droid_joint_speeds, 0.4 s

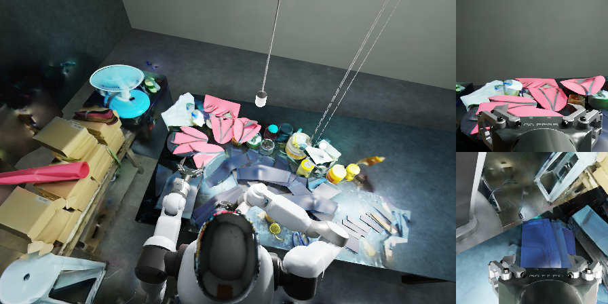R joints -31 54 -36 110 -19 -1 -66, 284 57 83, -13 58 -81, 59 70 40, 93. L joints 84 -77 -34 -116 -11 25 5, 548 226 200, 96 -14 -24, -15 -99 -2, 102. Camera -81 1 1346, 52 4 -86, 9 -100 1

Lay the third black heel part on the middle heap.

[0.04, -0.01, -0.07, -0.01, 0.02, -0.01, 0.05, 0.09, 0.00, 0.00, 0.00, 0.00, 0.00, 0.00, 0.00, 0.00]
